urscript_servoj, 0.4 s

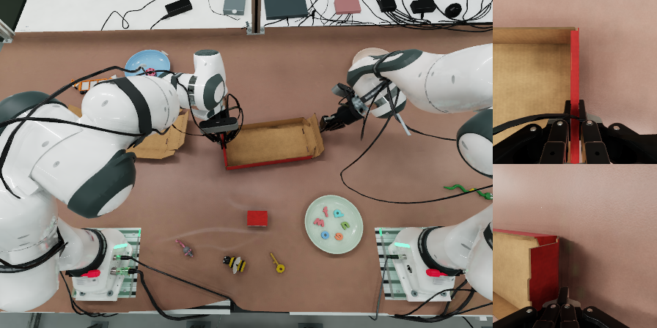R joints 52 26 -31 -132 78 130 -53, 432 -238 36, -10 59 -80, 14 -79 -60, 0. L joints 113 -37 -149 -108 -40 116 158, 374 129 48, -42 -5 -91, -14 99 1, 10. Camera -12 26 938, 33 2 -94, -1 -100 -2
servoj([0.9123, 0.4487, -0.5371, -2.3039, 1.3630, 2.2769, -0.9189]) # right
rq_move(255) # right
servoj([1.9770, -0.6402, -2.6048, -1.8878, -0.6912, 2.0178, 2.7493]) # left
rq_move(226) # left

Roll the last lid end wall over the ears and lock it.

servoj([0.9113, 0.4349, -0.5283, -2.3060, 1.3964, 2.2530, -0.9210]) # right
rq_move(124) # right
rq_move(255) # left
